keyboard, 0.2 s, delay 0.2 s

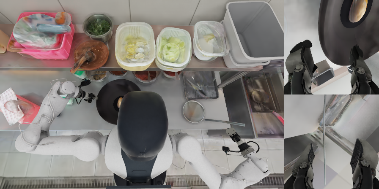R 644 972 51, -32 40 86, -60 -79 15, 67. L -353 959 283, 45 89 0, 89 -45 0, 61. Camera 1114, 1 95 32, 100 -1 0

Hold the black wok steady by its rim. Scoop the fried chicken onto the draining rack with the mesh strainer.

R> d4 f3 x1 L> x1
